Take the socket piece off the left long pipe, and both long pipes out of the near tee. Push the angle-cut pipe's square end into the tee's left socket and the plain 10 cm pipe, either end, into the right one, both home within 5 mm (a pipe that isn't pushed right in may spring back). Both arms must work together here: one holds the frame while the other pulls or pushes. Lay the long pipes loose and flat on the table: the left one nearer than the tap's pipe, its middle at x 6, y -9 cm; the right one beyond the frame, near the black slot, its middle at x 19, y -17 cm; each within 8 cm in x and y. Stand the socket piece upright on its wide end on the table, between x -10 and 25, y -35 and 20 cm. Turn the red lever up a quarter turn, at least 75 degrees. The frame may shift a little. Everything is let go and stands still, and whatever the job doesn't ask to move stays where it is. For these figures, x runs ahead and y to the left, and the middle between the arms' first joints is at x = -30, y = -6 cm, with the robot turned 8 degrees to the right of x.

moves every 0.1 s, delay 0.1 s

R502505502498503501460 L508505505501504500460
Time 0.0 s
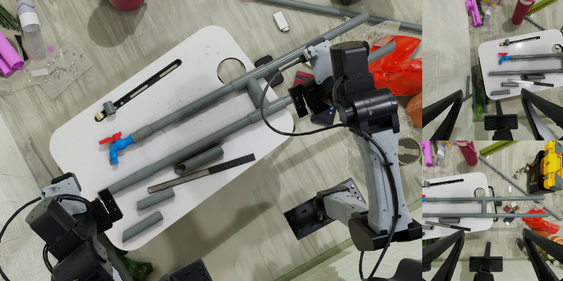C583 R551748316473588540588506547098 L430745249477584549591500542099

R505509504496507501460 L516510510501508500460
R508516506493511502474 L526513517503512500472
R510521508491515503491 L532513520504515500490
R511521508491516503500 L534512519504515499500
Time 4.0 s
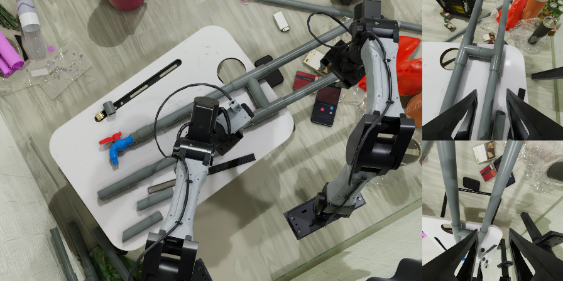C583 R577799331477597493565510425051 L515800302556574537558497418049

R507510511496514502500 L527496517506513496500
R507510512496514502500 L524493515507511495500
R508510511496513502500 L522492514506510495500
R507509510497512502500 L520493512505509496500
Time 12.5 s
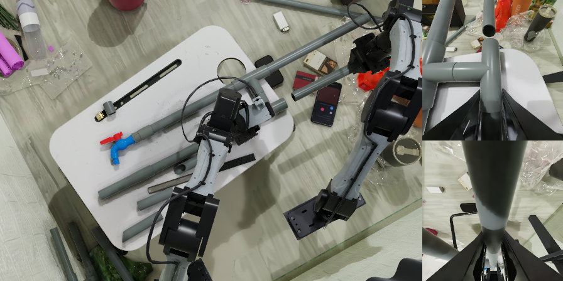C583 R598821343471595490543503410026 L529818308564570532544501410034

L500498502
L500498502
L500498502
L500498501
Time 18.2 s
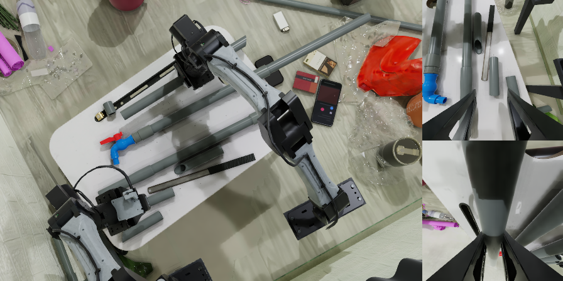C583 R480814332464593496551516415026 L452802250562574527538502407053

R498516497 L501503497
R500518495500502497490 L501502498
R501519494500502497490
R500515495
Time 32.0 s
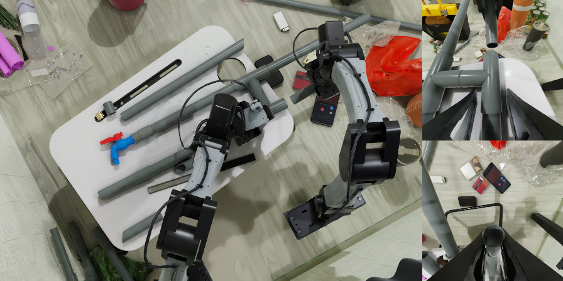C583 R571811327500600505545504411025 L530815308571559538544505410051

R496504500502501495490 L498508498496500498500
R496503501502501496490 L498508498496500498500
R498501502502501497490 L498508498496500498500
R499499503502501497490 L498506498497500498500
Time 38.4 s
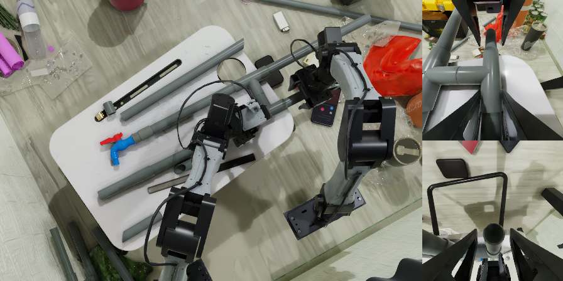C583 R558821321464592486543503410055 L530817308572559536544501410033

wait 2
R492500496501500499500
R484500493502500496500
R477499488503501494500
R475498487503502492500
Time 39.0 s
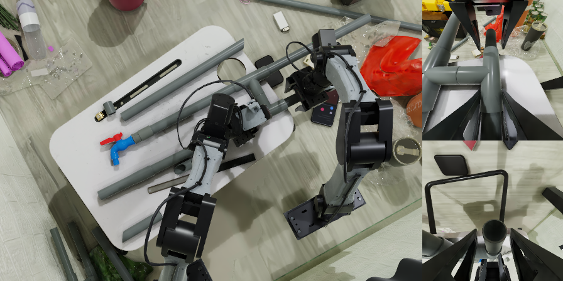C583 R554821319466593486545503411055 L530817308572559536544501410033

R478499487502504491500
R481500488502504491500
R491501493501505493500 L500499500500500500507
R498500497501505495500
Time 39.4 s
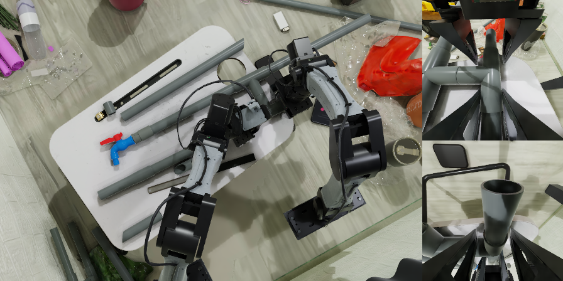C583 R545821315473596489546503411055 L530817308572559536544501410033

R503501500501504497500
R503501500
R502500500
hold
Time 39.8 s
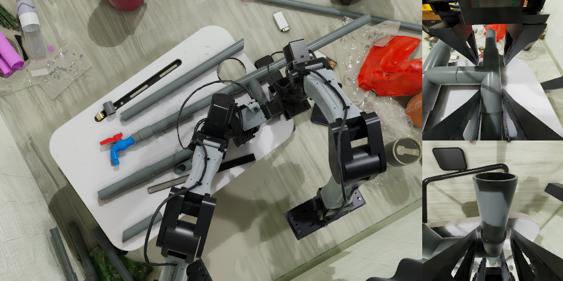C583 R545821314475596491543503410055 L530817308572559536544501410034

hold
R501500500500500500460 L500499501500500500516
R500501500500500500460 L500499501500500500516
R500501500500500500466 L500498501501500499509
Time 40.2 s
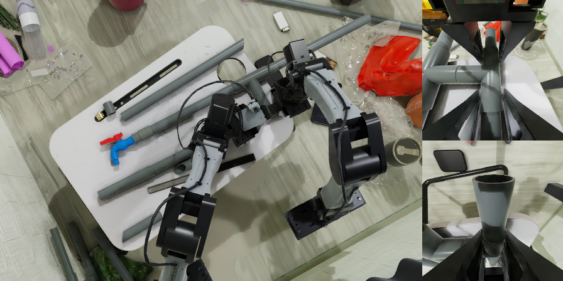C583 R546821314475597491543503410034 L529817308572559536544500410044

R500501500500500500468 L501497501
R500501500500500500468 L501498501
R500501500500500500468 L501498501
L493497499499501502500
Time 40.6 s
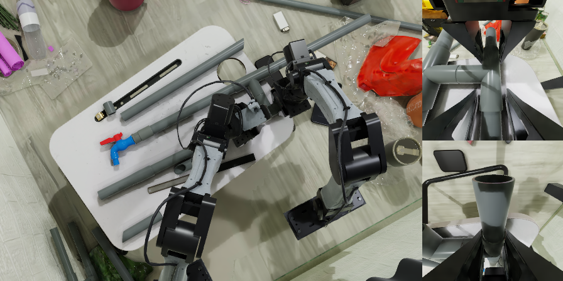C583 R546821314475597491543503410033 L529817308572559536544501410049

L484497497498500505500
L480497495498500506500
L478494497501500506500
L478495498502500505500
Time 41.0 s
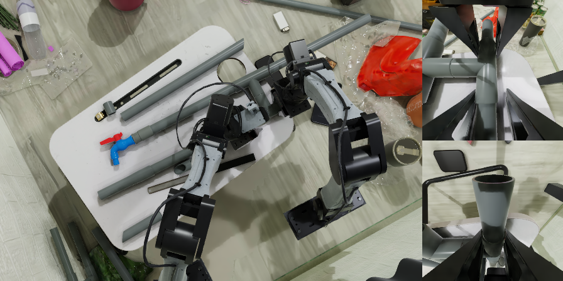C583 R546821314475597491543503410033 L527818305570564532543497410049

L482496499502500504500
L484498496501500504500
L485501494500500504500
L485501493500500504500
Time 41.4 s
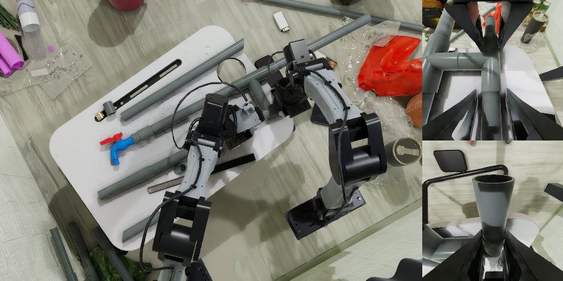C583 R546821314475597491543503410033 L524817305568566532543499410049

L484502492499500504500
L483504490499500504500
L484505490499500504500
L487505491499499503500
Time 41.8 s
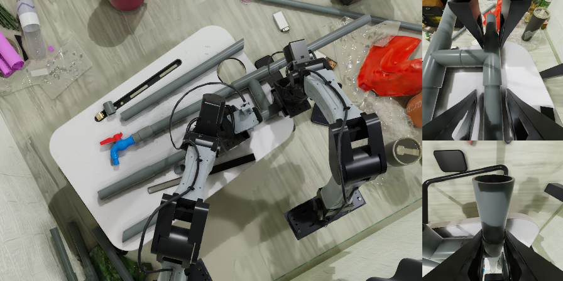C583 R546821314475597491543503410033 L522816304567567532543501410049

L489505492498499503500
L490505492
L491504493
L491503494
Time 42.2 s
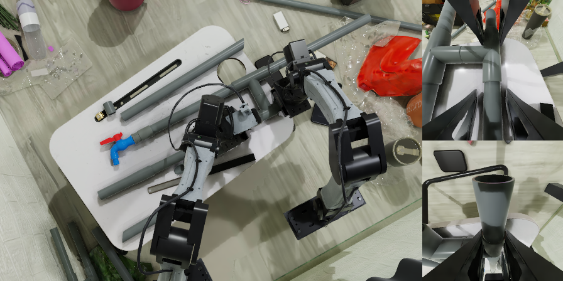C583 R546821314475597491543503410033 L521817304566568532543501410049

L493503495
L495502496
L498502497
hold
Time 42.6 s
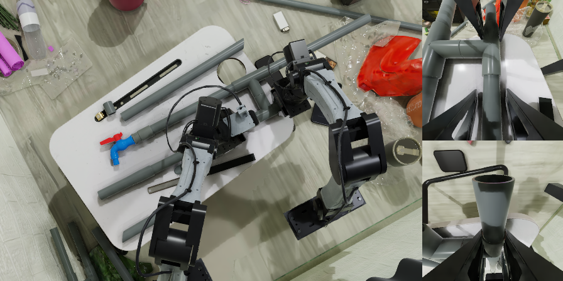C583 R546821314475597491543503410033 L519817302564570532544500410049

hold
hold
L500500500500500500460
L500500500500500500460
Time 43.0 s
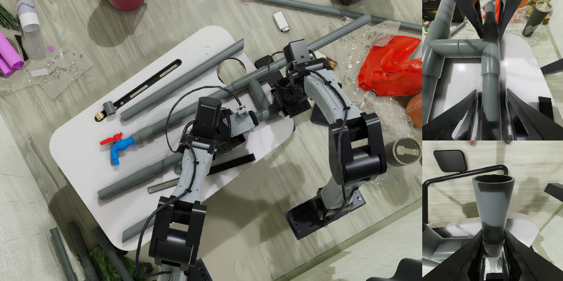C583 R546821314475597491543503410033 L519818302564570532544501410037

L500500500500500500475
L500500500500500500476
L500500500500500499476
R501500500 L496502499500500500490
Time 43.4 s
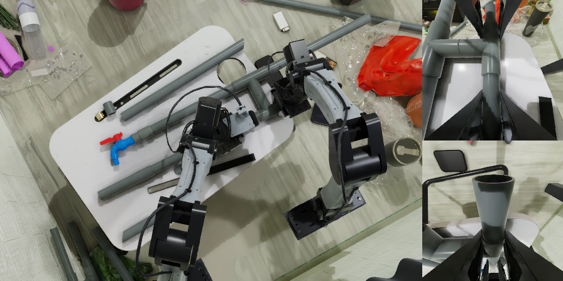C583 R546821314475597491543503410033 L519818302564570532544501410026

R502500501500500499490 L493504499499499501490
R503501501 L487505496499498502490
R504501502 L481507494498498502490
R503501501 L476506491499498502490
R501500501 L477505491
R501500500 L480503491500500501490
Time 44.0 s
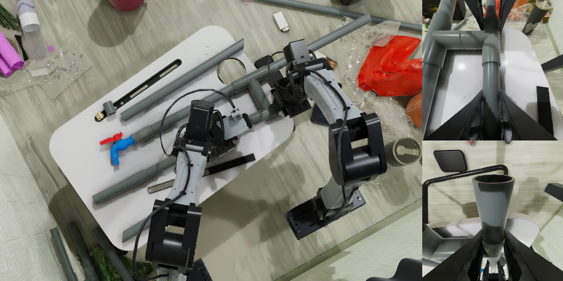C583 R546821314475597491542503410033 L514818300564570532545500411026

R500500500499500500490 L486499492501502499490
L493498493501503499490
L498498494501503498490
L498495507501500498490
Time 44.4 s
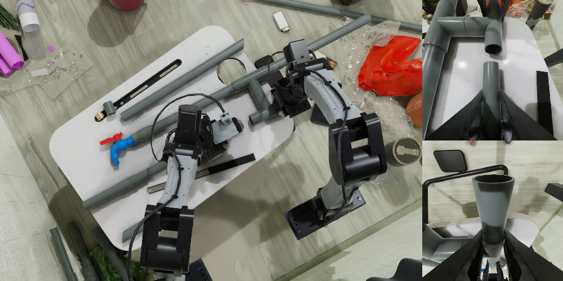C583 R546821314475597491542503410033 L508818298563571532545500411026

L497494517501498498490
L497492522501497498490
L499493528502496498490
L501498526501496499490
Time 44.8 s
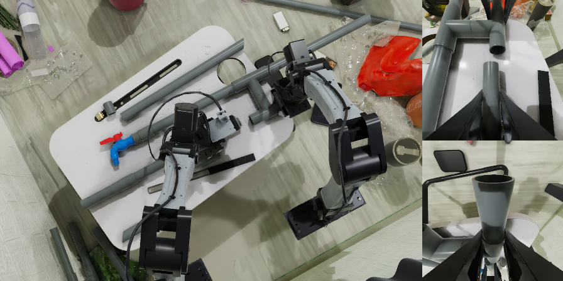C583 R546821314475597491542503410033 L506815301563570535547502412026

L501504522499496499490
L501505520498496499490
L500504520499496499490
L500504519499496500490
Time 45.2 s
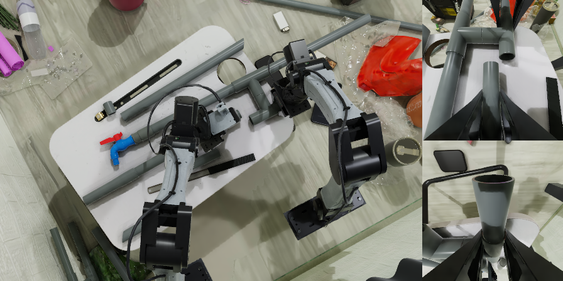C583 R546821314475597491542503410033 L507815304563569536549501413026

L500507517499496500490
L500510515499497500490
L500511513
L501508513
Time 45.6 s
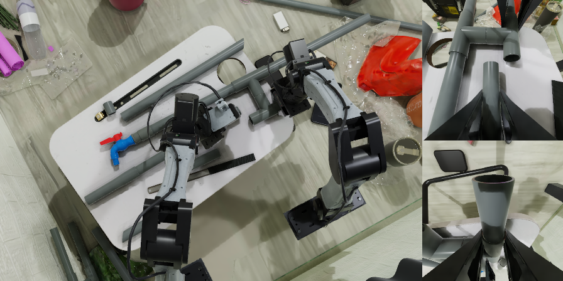C583 R546821314475597491543503410033 L506816306562570536550500414026

L501504513
L501503513
L501503513
L501503513
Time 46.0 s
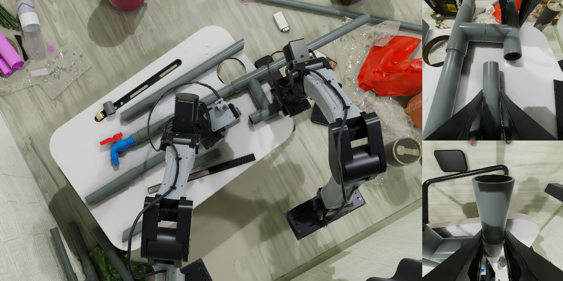C583 R546821315475597491543503410033 L506817307562570536551500414026

L501503509
L501502505
L502501502
L503500500
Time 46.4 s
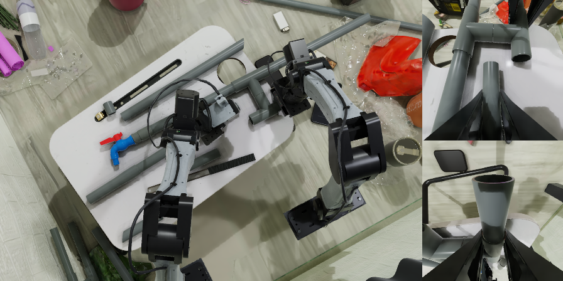C583 R546821315475597491543503410033 L506818309560570538552501415026

L503500500
L502500499
L502500499
L502500499
L502500499
L502499499
L502499499
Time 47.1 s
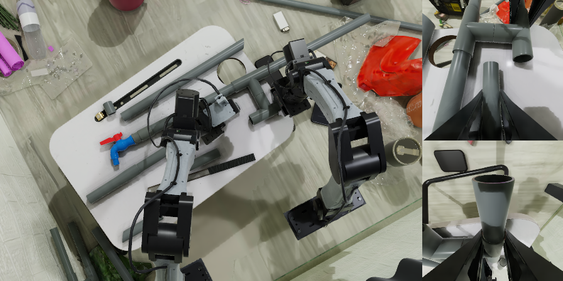C583 R546821315475597491543503410033 L506818309560570538552501415026

hold
hold
L500500500500500500507
L499499500
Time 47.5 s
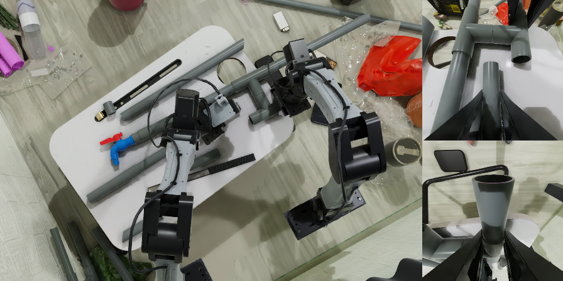C583 R546821315475597491543503410033 L506818309561570537552500415026

L499500500500500500518
L499500501500500501517
L498500501500499501509
L497501501
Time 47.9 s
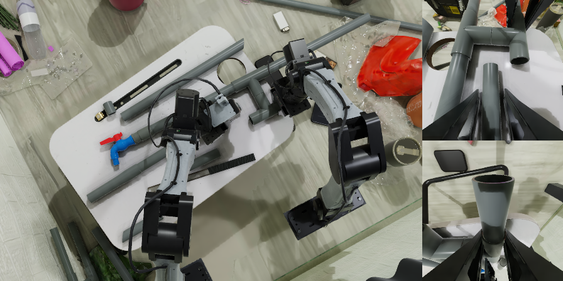C583 R546821315475597491543503410033 L507818309563569537551500414043

L497501500
L497501500
L497488500500500501500
L498475499501501501500
L492459490503503500500
L487443482506504498500
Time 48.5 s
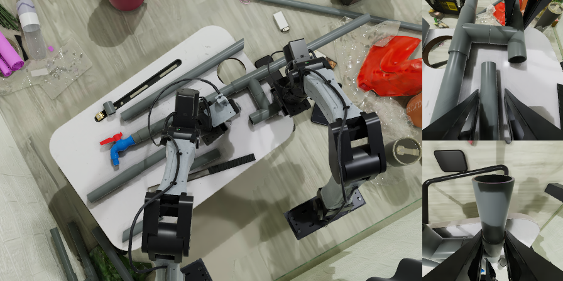C583 R546821315475597491543503410033 L507817308562571534551496414043

L482448474508505497500
L482466466507506497500
L482491454502506497500
L488502461499505498500
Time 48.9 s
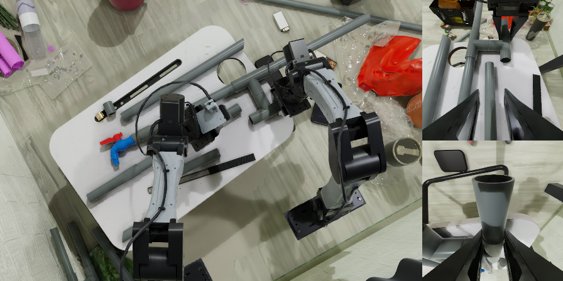C583 R546821315475597491543503410033 L499803300564567537549501413043

L488499462500505498500
L489495463502506498500
L488494462502505498500
L490494467503505498500
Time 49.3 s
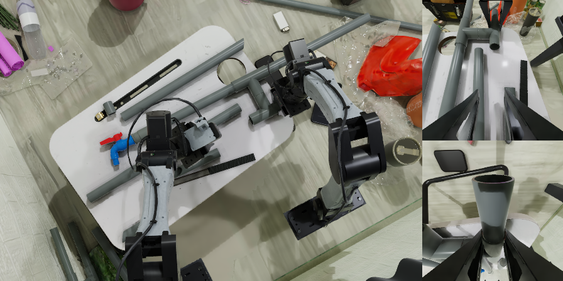C583 R546821315475597491543503410033 L494804291566567534547500411043

L495496473502504498500
L497497476501504498500
L498498477500504497500
L497498479501503498500
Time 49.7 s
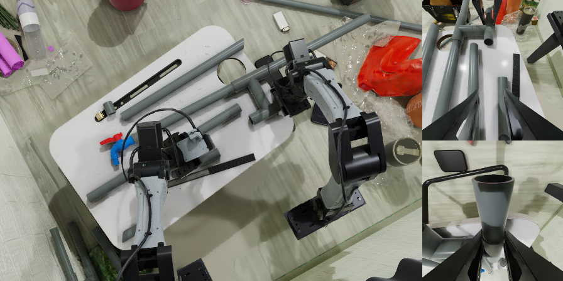C583 R546821315475597491543503410033 L491803285567566534544501410043

L498498481501503498500
L499497481501503498500
L499497481500502498500
L499498481500502498500
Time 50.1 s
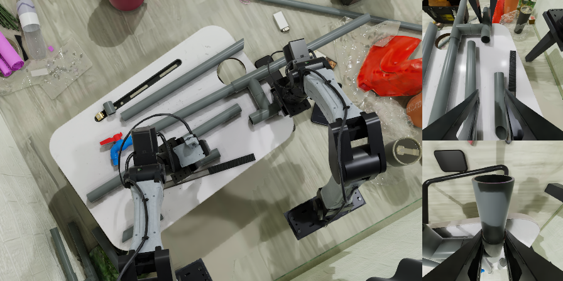C583 R546821315475597491543503410033 L489803282568566533543501410043

L500498483
L502498486
L503498487
L503498488
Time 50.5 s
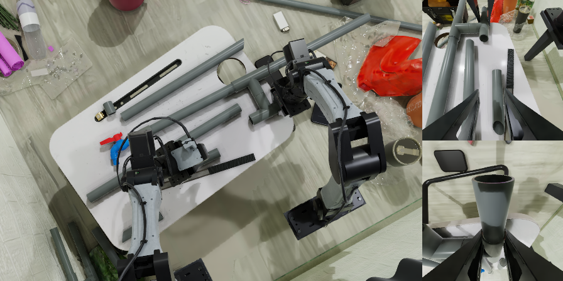C583 R546821315475597491543503410033 L489803281568565533542502409043

L503499488
L503499489
L503499489
L502498492
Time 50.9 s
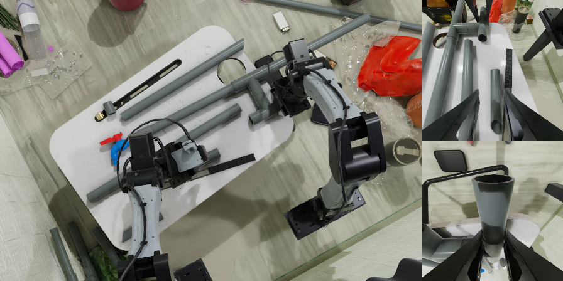C583 R546821315475597491543503410033 L489803279569565532542501409043

L502499495
L501500497
hold
hold
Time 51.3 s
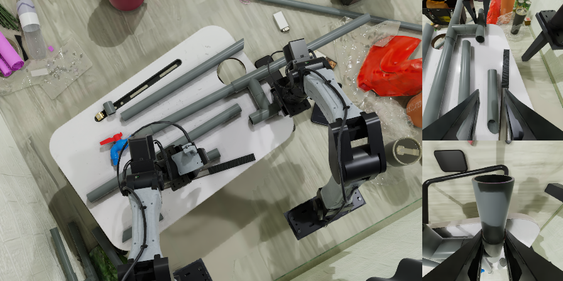C583 R546821315475597491543503410033 L489802278569564532541501409043

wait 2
L501511500
L502521500
L502520500
L502524499
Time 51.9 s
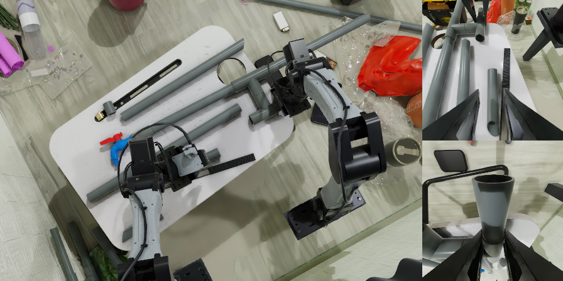C583 R546821315475597491543503410033 L489805277569564533541503409043

L502525500
L503526499497500499500
L503523499497500499500
L503520499497500499500
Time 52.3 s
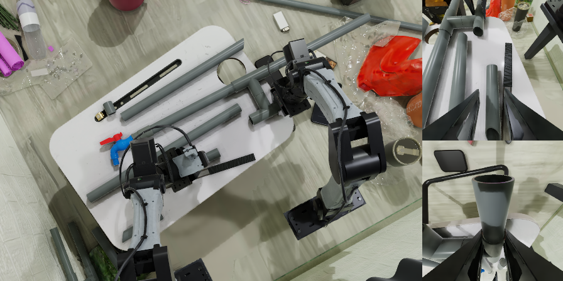C583 R546821315475597491543503410033 L489810277569564534541503409043

L503515499
L503514499
L503514500
L502516500
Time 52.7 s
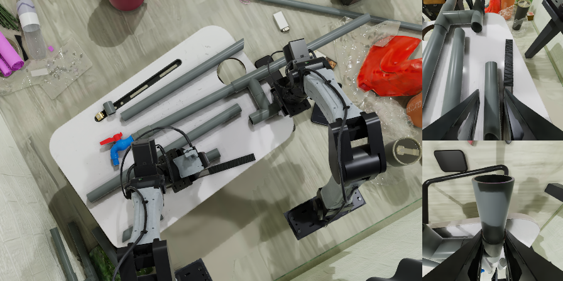C583 R546821315475597491543503410033 L489813277569564534541503409043

L503517499
L503515499
L503511499
L502509500
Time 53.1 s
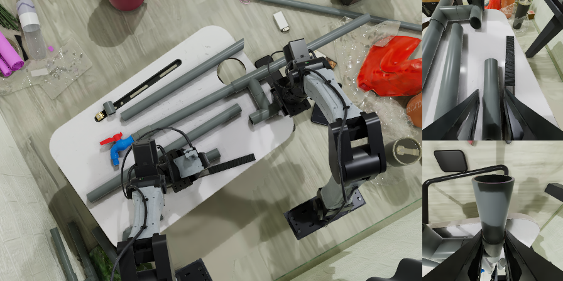C583 R546821315475597491543503410033 L489816277569564533541503409043

L502508500
L503508500
L502507500
L502506500
L501503500
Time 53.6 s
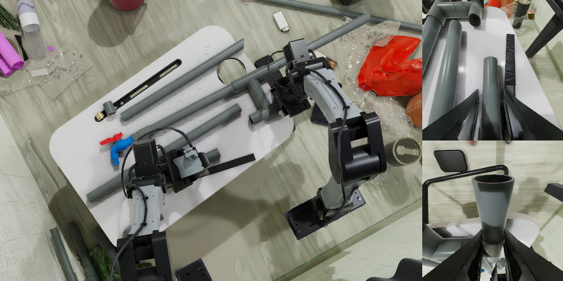C583 R546821315475597491543503410033 L489817277570564533541501409043

hold
hold
hold
L501500501500500501460
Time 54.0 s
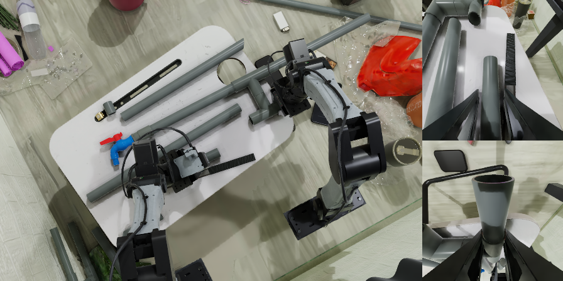C583 R546821315475597491543503410033 L490818277570564532542500409043

L500500501500500501460
L500501501500500501477
L500500501500500501477
L500500501500500501477
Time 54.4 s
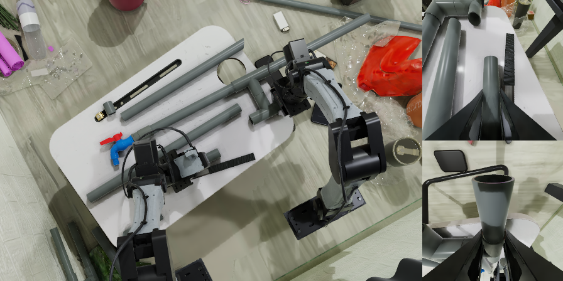C583 R546821315475597491543503410033 L490818277570564532542500409025

L501489503
L503477505
L509473516498499509490
L514471529498499516490
L518473540497497521490
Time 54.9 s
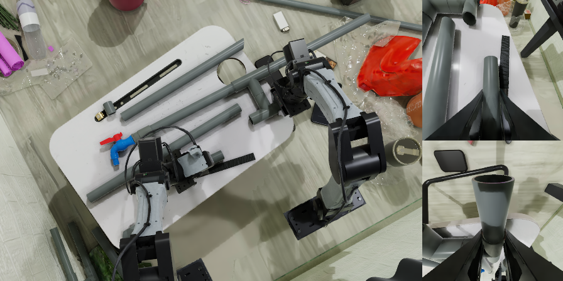C583 R546821315475597491543503410033 L495814278567570525539495408025

L516479542495495523490
L514488539493493523490
L509495533494493521490
L505495528496494519490
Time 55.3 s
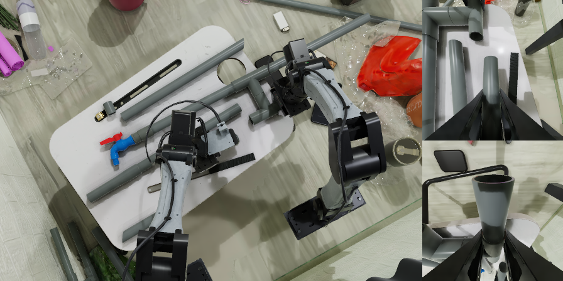C583 R546821315475597491543503410033 L503809288553583519540496408025

L500494522499494514490
L501495519500495511490
L502496515499496510490
L504496514498497509490
